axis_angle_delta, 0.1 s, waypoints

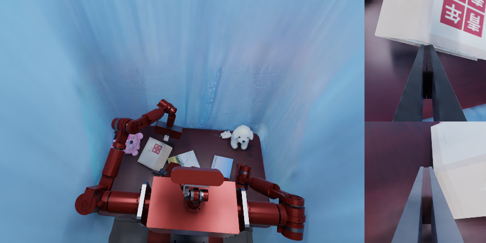R 260 225 29, 34 79 -52, 91 -41 -3, 0. L 446 174 79, -12 18 -98, 14 98 16, 0. Camera -140 38 1222, 55 3 -83, 7 -100 1

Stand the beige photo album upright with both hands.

right position: 2.5 -0.8 -0.1; rotation: 0.56 -0.60 -0.57 1.3
left position: 1.4 -0.1 1.9; rotation: 0.10 -0.38 0.92 8.2
